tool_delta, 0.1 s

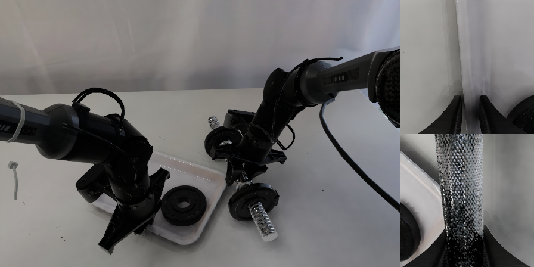R 63 428 397, -33 94 -1, 92 32 23, 25. L -124 440 297, -7 98 17, 50 -11 86, 16. Camera 462, -2 61 79, 100 4 0

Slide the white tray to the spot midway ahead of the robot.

R503494484501492504475 L500500499500500500484
